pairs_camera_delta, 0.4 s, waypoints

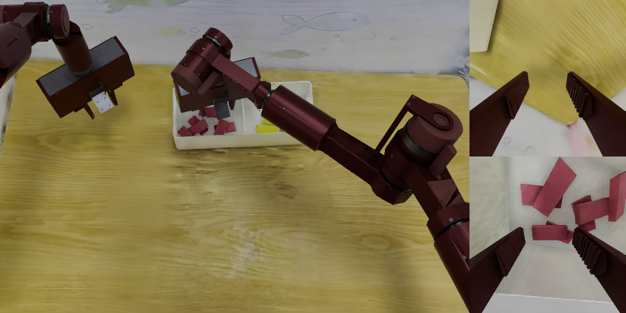R -40 -106 1221, -4 28 96, -96 26 -11, 57. L -269 -103 1140, -1 35 94, -82 53 -20, 45. Camera 1143, 0 -35 -94

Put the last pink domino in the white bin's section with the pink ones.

R: position x=+2 y=-3 z=-37 rotation rx=+0.0 ry=+0.0 rz=+0.1 grip=-1 | L: position x=+0 y=+0 z=+0 grip=-1
